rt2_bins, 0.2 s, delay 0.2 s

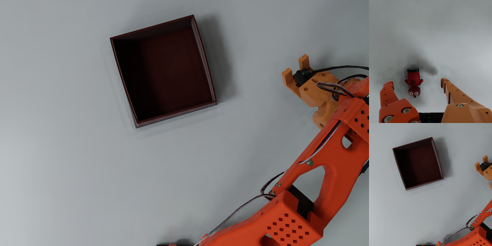R 221 -179 25, 2 -2 -100, -69 72 -3, 57. Camera 172 42 577, 4 -4 -100, 4 -100 4

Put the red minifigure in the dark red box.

0 127 129 123 129 129 127 129
